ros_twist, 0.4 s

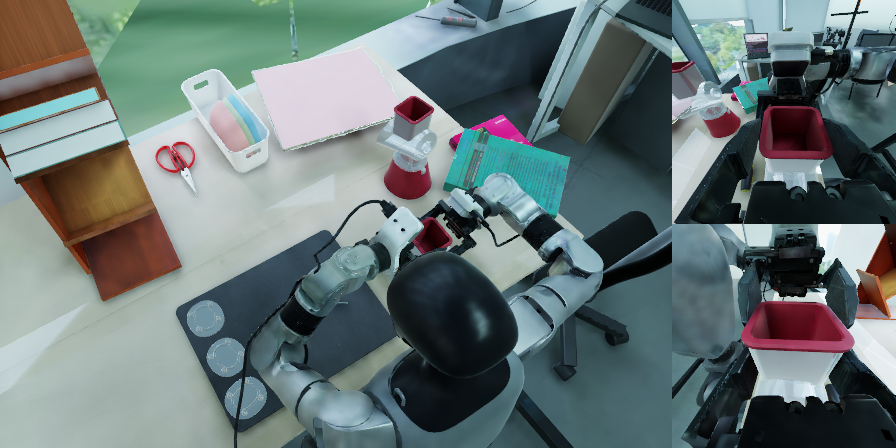R 214 -151 191, -5 98 -20, 100 5 1, 63. L 214 -153 232, 2 -96 -27, -100 -2 1, 65. Camera -103 229 1017, 45 -28 -85, -52 -85 0

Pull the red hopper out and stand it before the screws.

right_twist: {linear: {x: -0.001, y: 0.001, z: 0.000}, angular: {x: 0.00, y: 0.00, z: -0.01}}
right_gripper: {position: 0.021}
left_twist: {linear: {x: 0.000, y: 0.000, z: 0.120}, angular: {x: 0.01, y: 0.00, z: 0.00}}
left_gripper: {position: 0.024}
